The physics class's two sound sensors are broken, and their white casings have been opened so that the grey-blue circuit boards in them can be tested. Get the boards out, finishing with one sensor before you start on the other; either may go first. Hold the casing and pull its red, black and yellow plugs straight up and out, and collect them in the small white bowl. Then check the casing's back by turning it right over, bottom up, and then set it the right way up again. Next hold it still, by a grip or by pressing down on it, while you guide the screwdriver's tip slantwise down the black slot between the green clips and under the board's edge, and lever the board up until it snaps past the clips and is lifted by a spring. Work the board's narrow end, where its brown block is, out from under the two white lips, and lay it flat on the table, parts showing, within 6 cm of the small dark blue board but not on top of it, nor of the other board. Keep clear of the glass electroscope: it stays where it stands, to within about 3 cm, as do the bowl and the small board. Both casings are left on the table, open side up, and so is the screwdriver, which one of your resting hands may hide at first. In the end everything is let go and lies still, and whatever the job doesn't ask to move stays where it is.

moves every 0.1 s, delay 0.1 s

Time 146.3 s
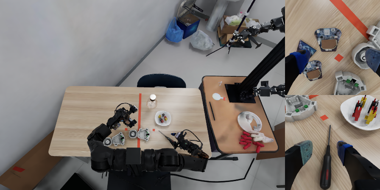C561 R550809332431546557562496578036e577736278 L481801364523595521563502422083e432748311

L498501499
L498501499
L498501499
hold
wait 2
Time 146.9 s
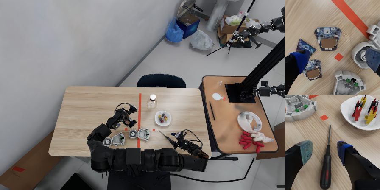C561 R550809332431546557562496578036e577736278 L481802364522595520564502423083e432748310

hold
hold
hold
hold
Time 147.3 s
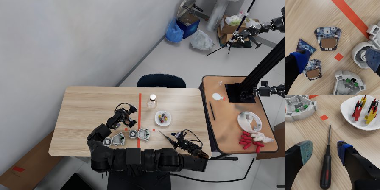C561 R550809332431546557562496578036e577736278 L481802364522595520564502423083e432748310

hold
hold
hold
hold
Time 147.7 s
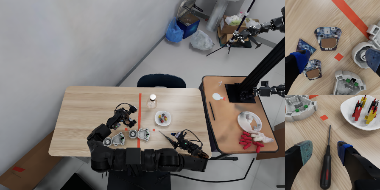C561 R550809332431546557562496578036e577736278 L481802364522595520564502423083e432748310

hold
hold
hold
hold
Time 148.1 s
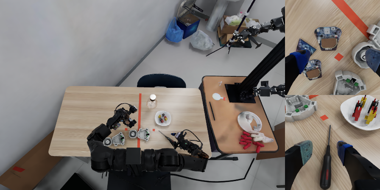C561 R550809332431546557562496578036e577736278 L480802364522595520564502423083e432748310

done
